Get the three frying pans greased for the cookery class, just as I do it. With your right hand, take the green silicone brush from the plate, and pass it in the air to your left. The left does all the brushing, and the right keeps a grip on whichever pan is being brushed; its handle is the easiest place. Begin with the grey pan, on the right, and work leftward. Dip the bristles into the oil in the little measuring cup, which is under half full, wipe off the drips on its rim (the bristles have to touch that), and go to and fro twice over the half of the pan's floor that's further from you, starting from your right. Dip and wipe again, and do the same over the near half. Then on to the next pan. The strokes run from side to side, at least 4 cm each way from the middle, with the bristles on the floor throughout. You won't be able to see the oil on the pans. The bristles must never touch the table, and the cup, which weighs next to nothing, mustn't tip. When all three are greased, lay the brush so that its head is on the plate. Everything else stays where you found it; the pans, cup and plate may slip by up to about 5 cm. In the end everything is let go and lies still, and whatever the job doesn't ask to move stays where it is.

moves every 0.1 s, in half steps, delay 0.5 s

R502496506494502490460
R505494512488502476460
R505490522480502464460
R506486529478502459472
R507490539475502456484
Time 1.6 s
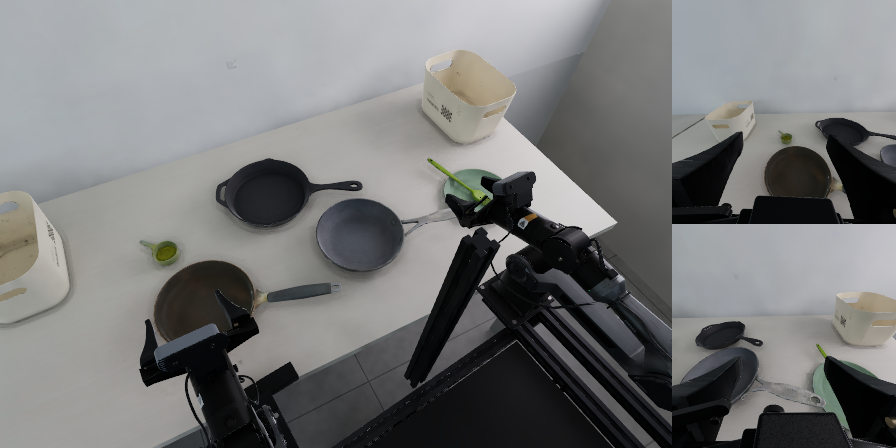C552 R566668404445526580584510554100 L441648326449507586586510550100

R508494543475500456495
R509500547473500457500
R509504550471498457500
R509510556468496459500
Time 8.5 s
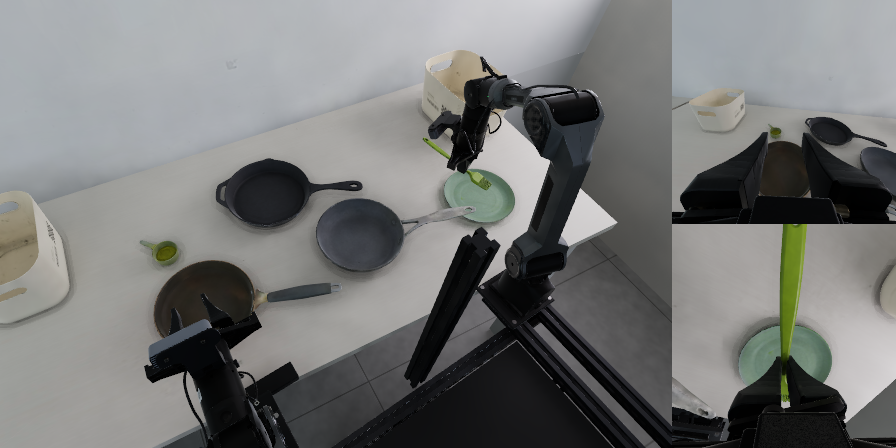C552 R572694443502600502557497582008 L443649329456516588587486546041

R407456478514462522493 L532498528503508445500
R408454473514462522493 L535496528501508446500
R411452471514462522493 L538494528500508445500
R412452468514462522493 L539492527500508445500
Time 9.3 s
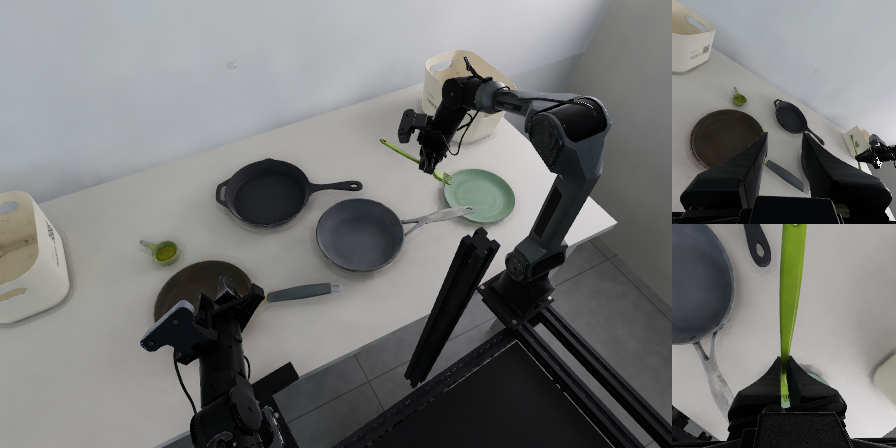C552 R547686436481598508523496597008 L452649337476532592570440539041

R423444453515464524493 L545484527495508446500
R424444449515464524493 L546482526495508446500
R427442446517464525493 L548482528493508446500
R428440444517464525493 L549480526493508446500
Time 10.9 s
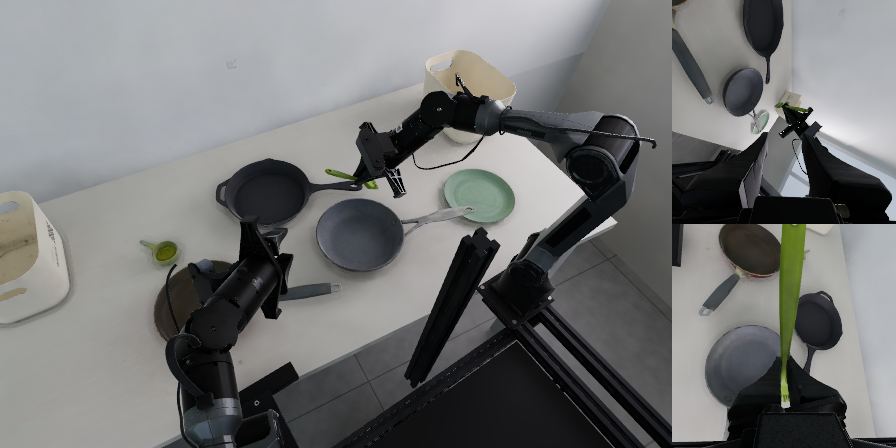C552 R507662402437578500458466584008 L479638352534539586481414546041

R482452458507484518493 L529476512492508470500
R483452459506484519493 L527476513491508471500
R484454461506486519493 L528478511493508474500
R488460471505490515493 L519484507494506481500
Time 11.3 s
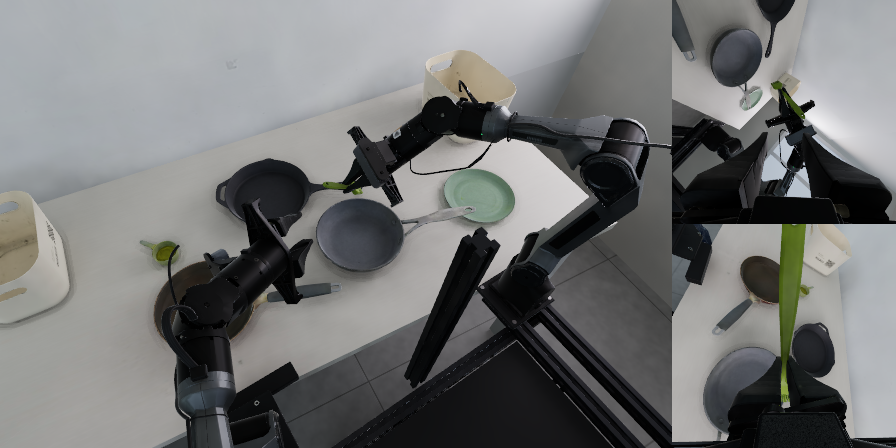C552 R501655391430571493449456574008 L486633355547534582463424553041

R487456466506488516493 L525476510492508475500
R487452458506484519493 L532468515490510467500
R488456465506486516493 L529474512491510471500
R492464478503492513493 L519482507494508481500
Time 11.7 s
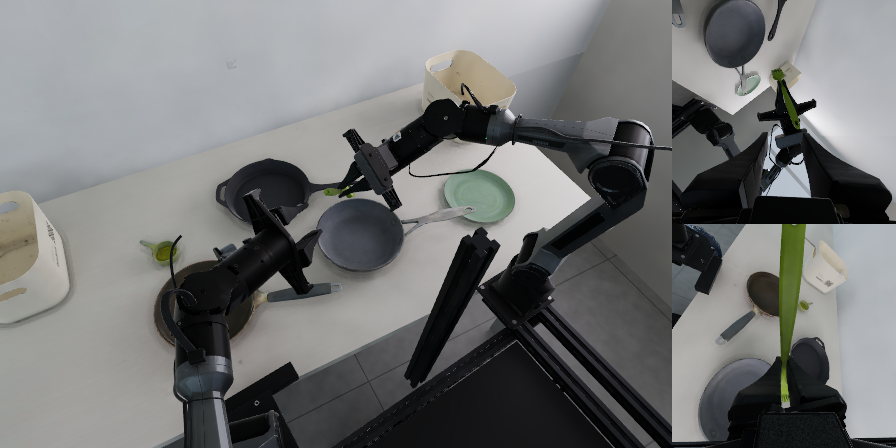C552 R499652386426567490447452569008 L488631357552530580454431556041

R495470488502496509493 L511490504498506491500
R495472491502498509493 L508492501499504496500
R495472491502498509493 L507494502
R496472493502498509493 L507494502
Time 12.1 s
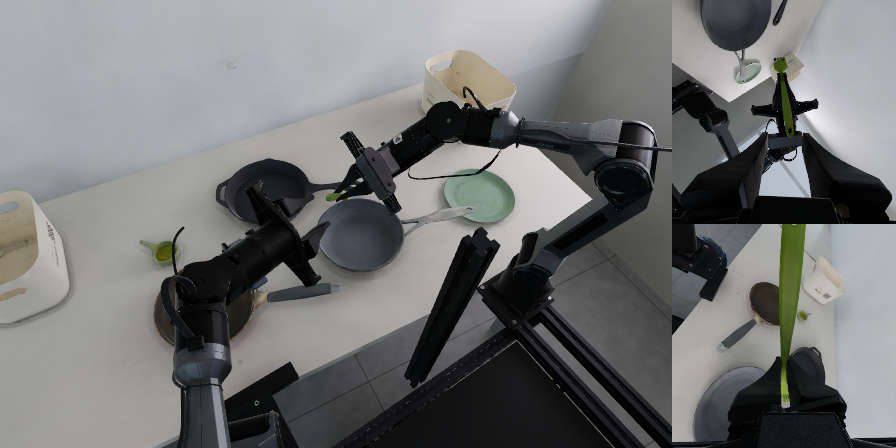C552 R498649381424563486445447564008 L492628359558526577447440560041

R496476495501498507493 L504496502
R496482498 L503496500
R497488497
R499494498
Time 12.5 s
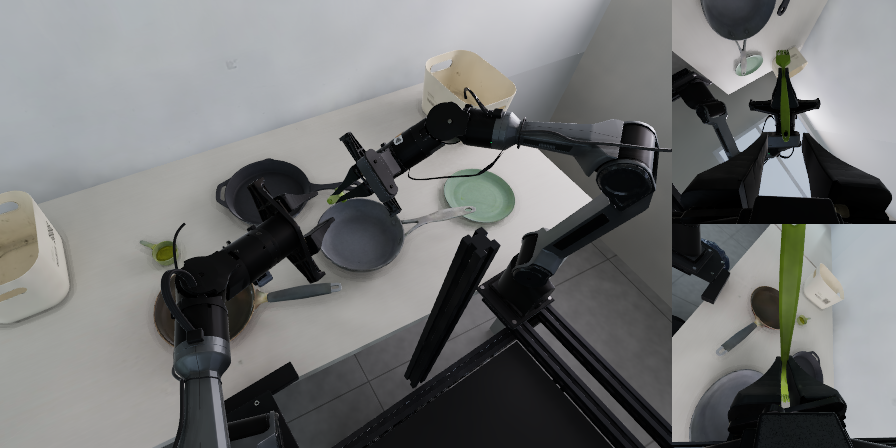C552 R498648380423563486445446564008 L492627359559526576446442561041

hold
hold
hold
hold
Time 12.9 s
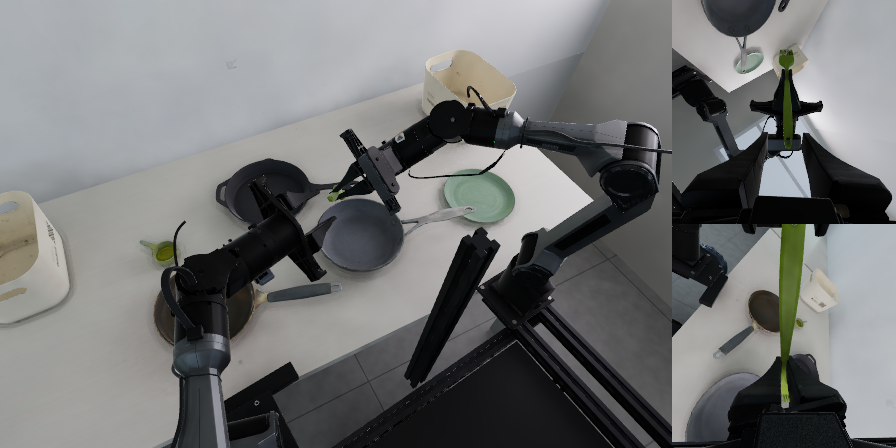C552 R497645380422560486446445563008 L493626359561525575447443562041

L511510525499502496500
L523520549499504493500
L527522553502504493500
L522516550
L514508535
L510504523
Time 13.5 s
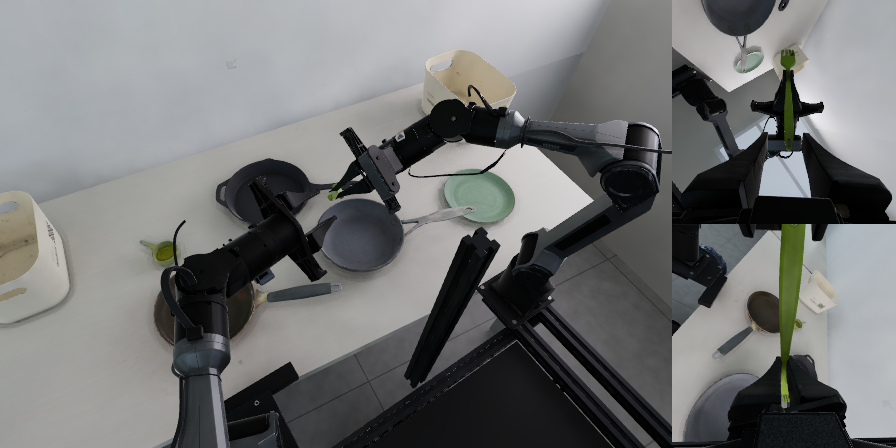C552 R497645380421560486446444563008 L494627359562525575446444563041

L503500513
L498500507
L497500505503498503460
L495500504503498503460
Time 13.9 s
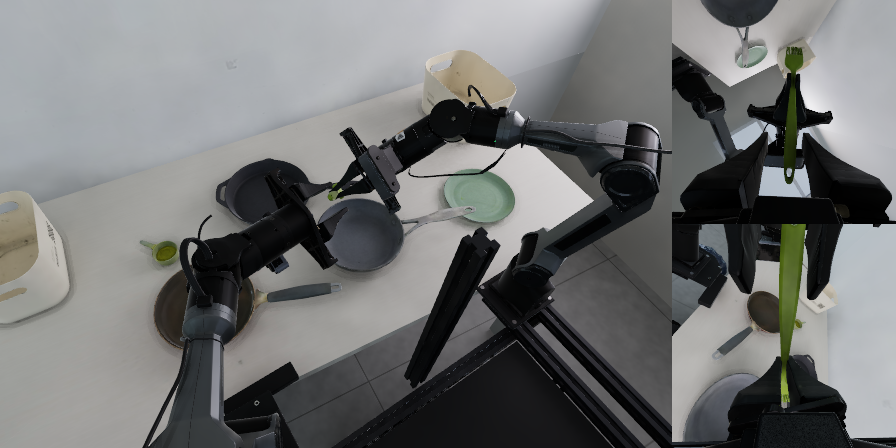C552 R497645380421560486446444563008 L498631367565523573446448565041

L495500504503498503474
L497502503503500503487
L497502503503500503488
L498502501501498502488
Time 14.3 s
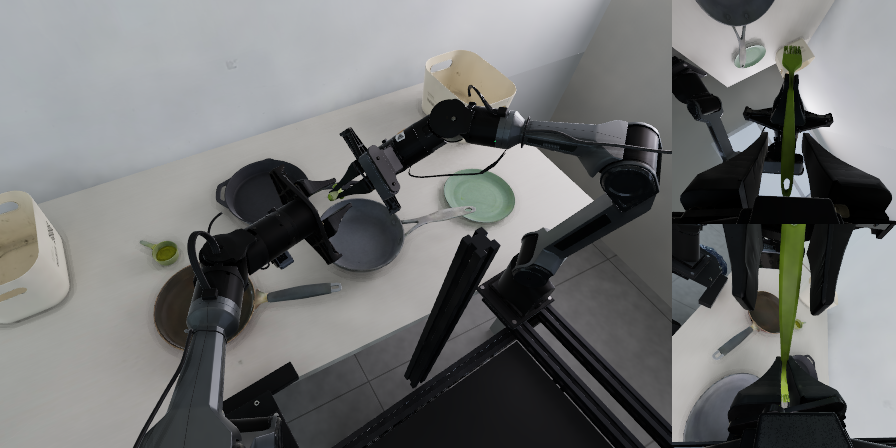C552 R497645380421560486446444563008 L499631368565523573445447565020

hold
hold
hold
hold
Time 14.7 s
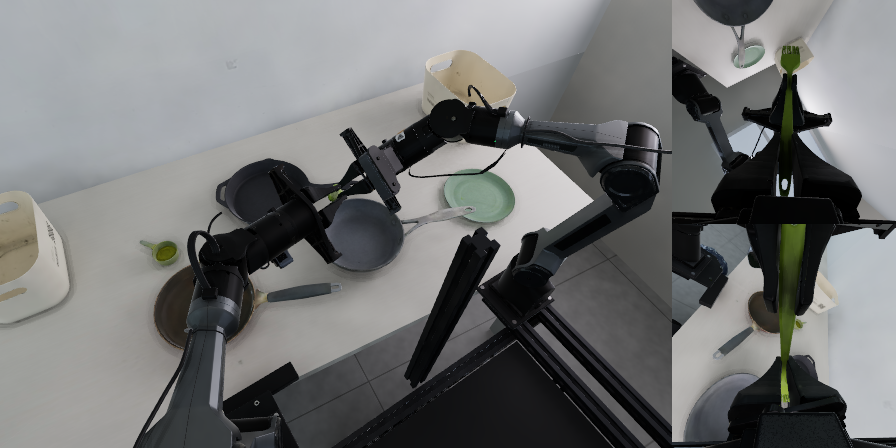C552 R497645380421560486446444563008 L499630369564523573446446565014

R500502500500500500540
R500502500500500500540
R500502500500500500538
R500502500500500500518
R500502500500500500505
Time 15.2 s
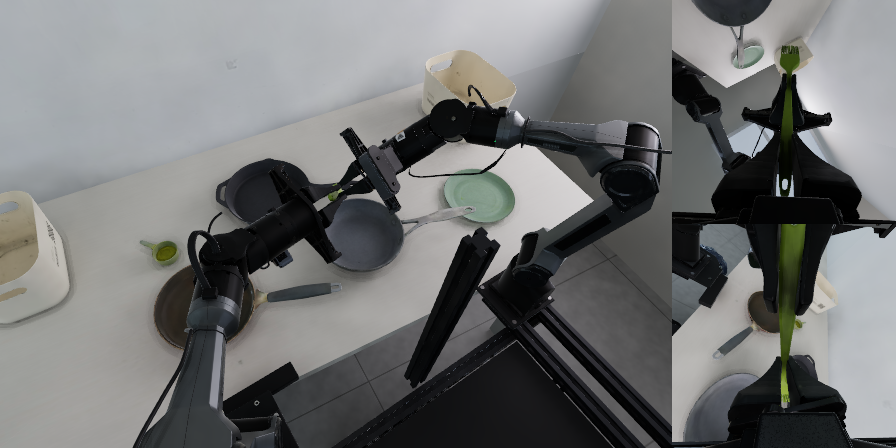C552 R497645380421560486446444563008 L499630369564522573446446564014

hold
hold
hold
R524484506
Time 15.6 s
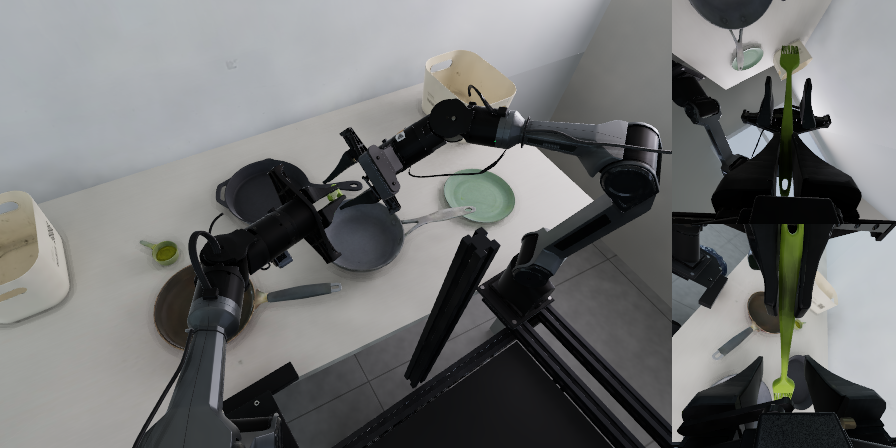C552 R497645380421560486446444563054 L499631369563523574445446564014

R546466510
R567466519499504496500 L488500510496498498490
R577472528501506492500 L474502522493492498490
R571504542498514483500 L456504538487486498490
R562532547496518477500 L440510549482482497490
R553552552496522474500 L428514554480478496490
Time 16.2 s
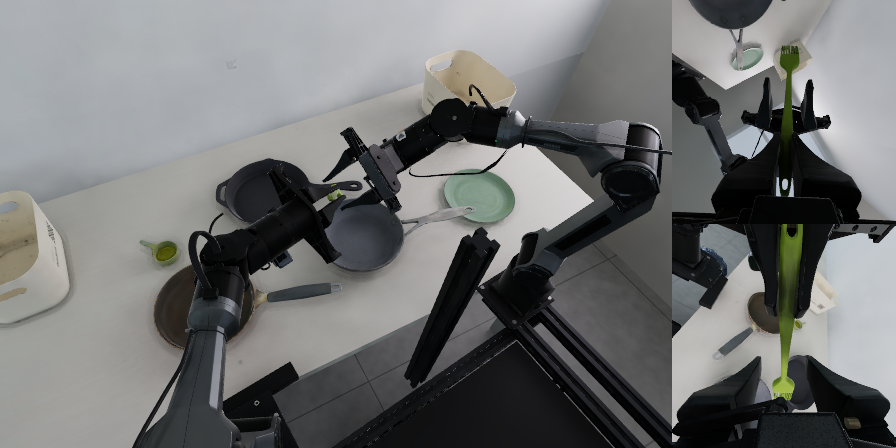C552 R499643380421560485446444564054 L499631369563523574445446564014

R550564552495522473500 L424516553480478496490
R552568551494522471500 L423516548480478496490
R553570549491524471500 L421516547482478494490
R556574549491524471500 L419516541482478494490
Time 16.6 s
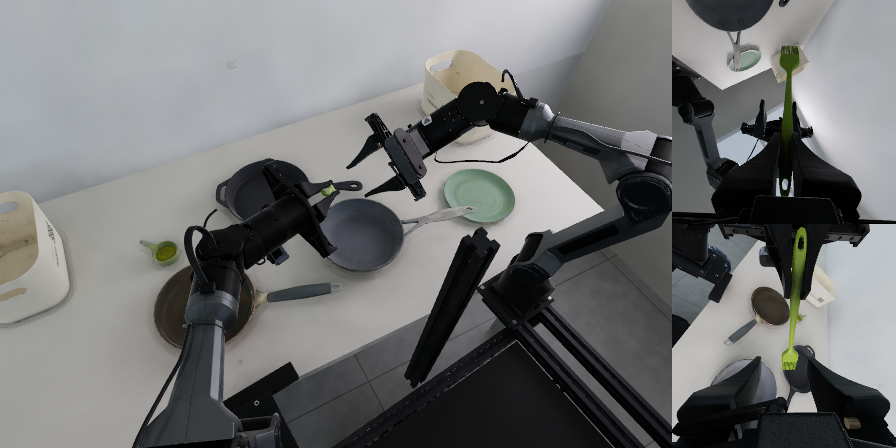C552 R511642387425565490447449568054 L492631375558526577439452563014

R559574547489524469500 L418518539482478494490
R562572544489524469500 L417518535482478494490
R565570542489524469500 L415520533482478494490
R568570536488526471500 L414520529483478493490
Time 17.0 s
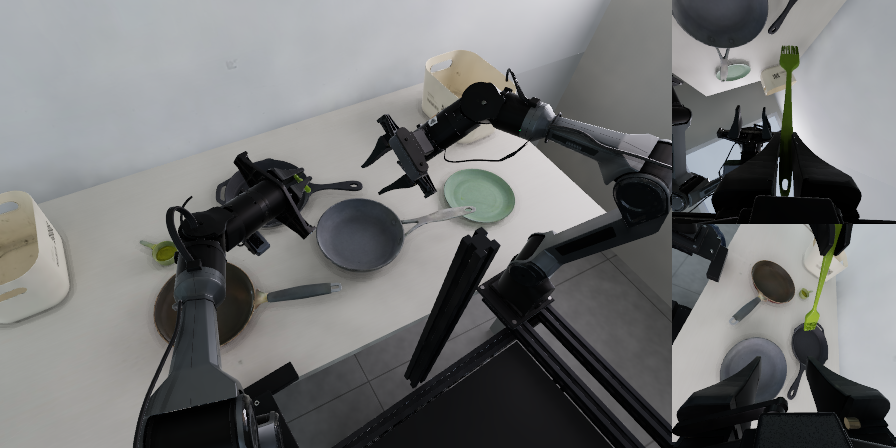C552 R517650393432573496449456574054 L481633382550532581430459559014

R571570534488526471500 L412522526483478493490
R576568530487526469500 L410522522483478493490
R579566527487524469500 L411522519483478493490
R581564523487524469500 L410522515483476493490
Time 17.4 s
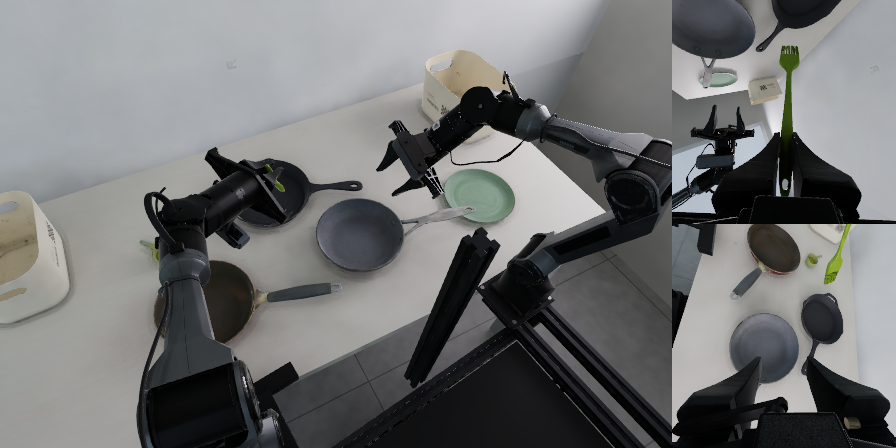C552 R527662401445583502454468583054 L466636388539538584420469552014

R582562519485526471500 L410522512483476493490
R586560513485526471500 L408524510485476492490
R587558509485526471500 L407524506486476493490
R589556505484526469500 L408526503486476493490
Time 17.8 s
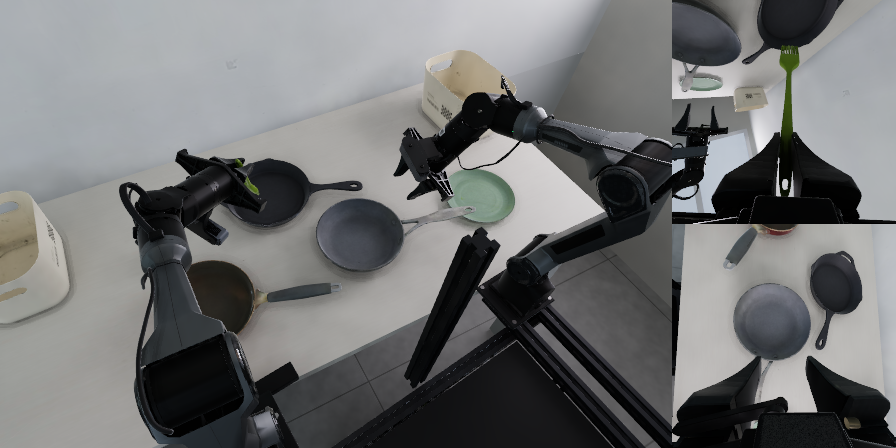C552 R536670406455589504462477589054 L454639391531543585414476544014

R591554501484526469500 L408526500486476493490
R580546497485522473500 L407526496485476492490
R570538495488518476500 L407524493487476491490
R546524495490512485500 L407526490487476491490
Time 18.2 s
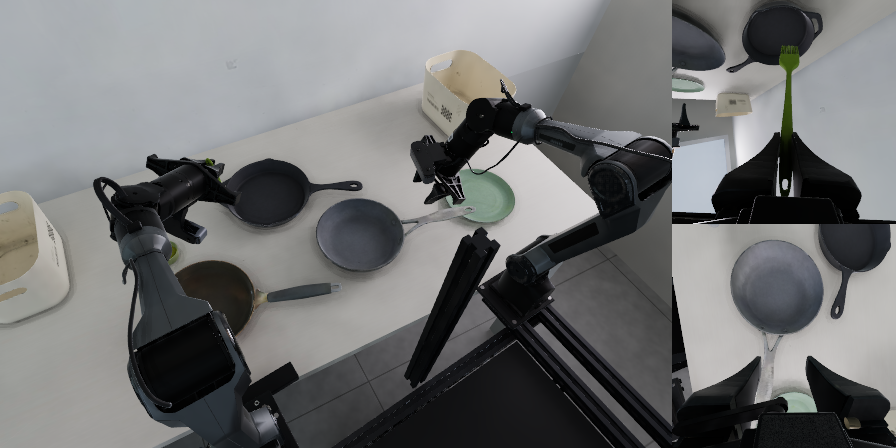C552 R550679409470595503473489596054 L438643393521549585407484532014

R529514494494506490500 L409526486488476492490
R518508493495502494500 L409526483488474492490
R513508494495502494500 L409528481488474492490
R513506494495502494500 L415536481489476494490
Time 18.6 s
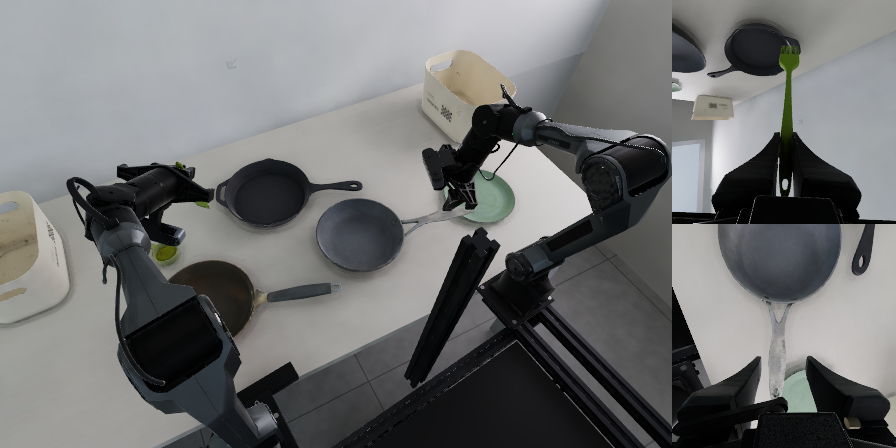C552 R559685410481598500483496598054 L425646393513554583403490521014

R513506494495502494500 L426542482490480495490
R512506495 L444536487493486495490
R506504498 L460536490496490498490
R503502497 L468536493497492500490
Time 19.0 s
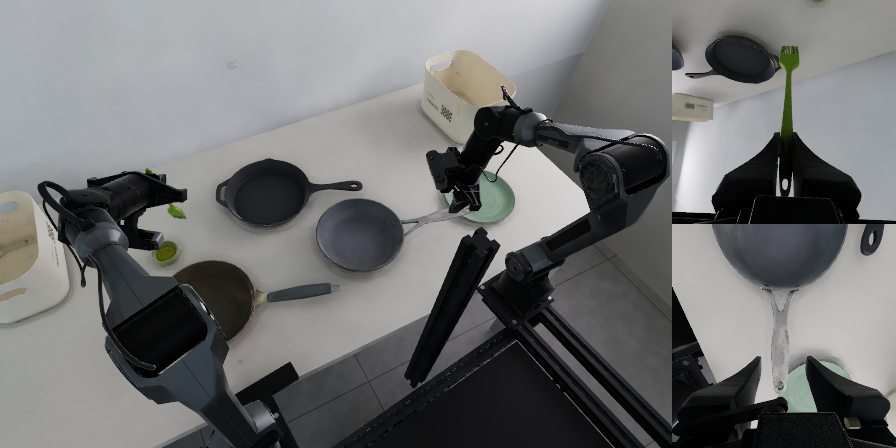C552 R561686410483599500484498599054 L412650391504558581400496508014

L474536494498494501490
L478534496498494501490
L478530496498494501490
L479524497498494501490
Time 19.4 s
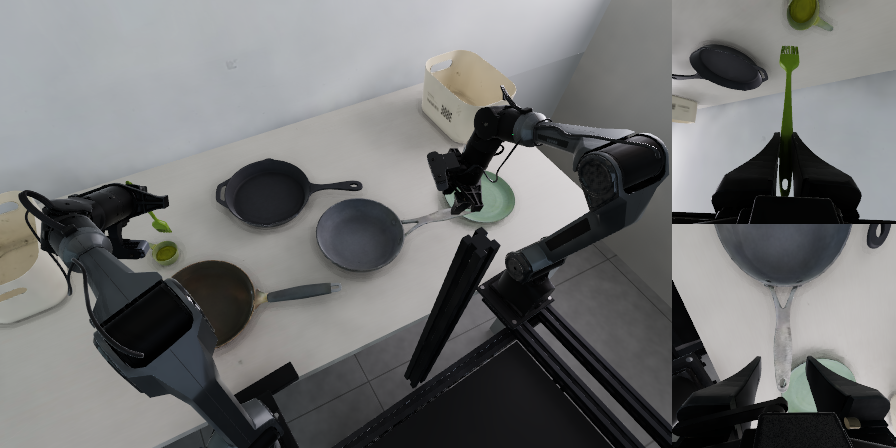C552 R563687409486599498485500599054 L403656388501562579400501500014

L480524496498494501490
L483524496
L486524496
L486520496
